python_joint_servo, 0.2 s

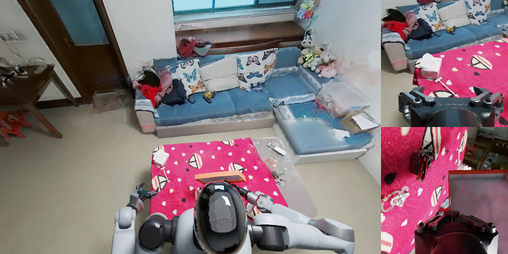R joints -63 17 -29 108 -69 -6 23, 370 -151 148, 62 73 -30, -10 46 88, 3. L joints 128 -71 -75 -135 -28 30 30, 308 351 237, 80 -20 -57, -26 -97 -2, 102. Camera -107 60 1356, 63 3 -78, 3 -100 -2
right.servo_j([-1.102, 0.303, -0.511, 1.893, -1.205, -0.097, 0.394])
right.gripper.move(0.003)
left.servo_j([2.238, -1.244, -1.302, -2.360, -0.490, 0.518, 0.531])
left.gripper.move(0.102)

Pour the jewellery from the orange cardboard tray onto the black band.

right.servo_j([-1.058, 0.320, -0.491, 1.899, -1.066, 0.028, 0.299])
right.gripper.move(0.000)
